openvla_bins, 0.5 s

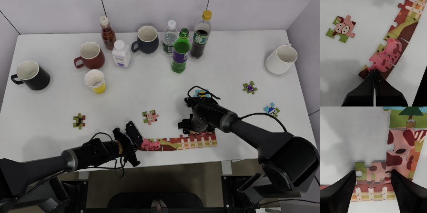R 134 85 861, 1 34 94, 100 -8 2, 59. L -83 138 837, 43 4 90, 54 78 -30, 0. Camera 848, 2 -35 -94

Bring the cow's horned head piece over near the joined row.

127 127 126 128 127 127 190 128 128 128 128 128 127 0
